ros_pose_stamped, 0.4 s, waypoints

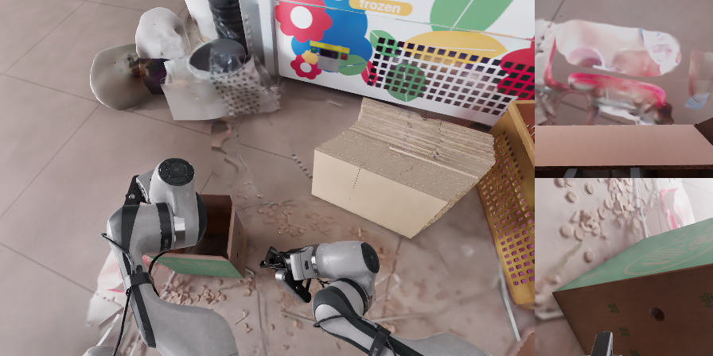R 365 -91 179, 7 79 -61, 39 54 74, 0. L 437 207 314, 1 48 -87, 100 0 1, 35. Camera 154 -207 1097, 49 12 -87, 6 -99 -10
right_pose: {position: {x: 0.3646, y: -0.0914, z: 0.1786}, orientation: {x: -0.194, y: -0.877, z: -0.436, w: 0.057}}
right_gripper: {position: 0.0001}
left_pose: {position: {x: 0.4371, y: 0.2065, z: 0.3141}, orientation: {x: -0.684, y: -0.685, z: -0.179, w: 0.175}}
left_gripper: {position: 0.0348}

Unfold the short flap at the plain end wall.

right_pose: {position: {x: 0.3647, y: -0.0913, z: 0.1785}, orientation: {x: -0.194, y: -0.877, z: -0.436, w: 0.057}}
right_gripper: {position: 0.0000}
left_pose: {position: {x: 0.4371, y: 0.2351, z: 0.3222}, orientation: {x: -0.714, y: -0.698, z: -0.034, w: 0.037}}
left_gripper: {position: 0.0345}
